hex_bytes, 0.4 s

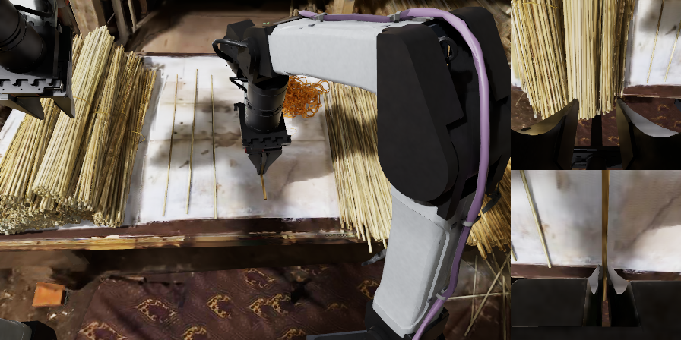R 37 498 400, -2 99 15, 99 0 14, 4. L -268 355 379, -5 90 44, 100 1 9, 40. Camera 571, 4 79 62, 100 -6 0

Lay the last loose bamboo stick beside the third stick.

75971BA137CE7927F4FFF80080080080080080088D
